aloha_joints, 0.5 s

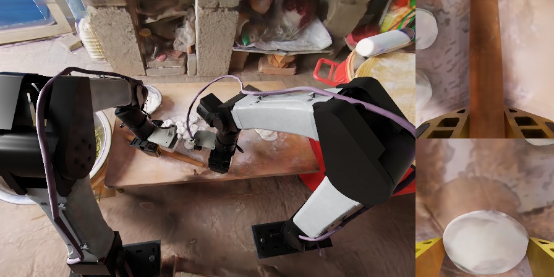R joints 31 103 59 -46 0 -35, 253 -77 12, 0 0 -100, 91 -40 0, 68. L joints -9 116 72 -56 23 111, 302 115 14, -21 -36 -91, -87 48 1, 23. Camera 3 40 587, 49 -12 -86, -14 -99 6
[-0.157, 2.016, 1.260, -0.977, 0.402, 1.944, 0.24, 0.548, 1.797, 1.023, -0.798, 0.002, -0.607, 0.72]

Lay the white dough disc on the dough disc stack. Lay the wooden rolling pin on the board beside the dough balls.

[-0.158, 1.968, 1.314, -1.080, 0.402, 1.943, 0.17, 0.546, 1.745, 1.075, -0.906, 0.000, -0.604, 0.71]
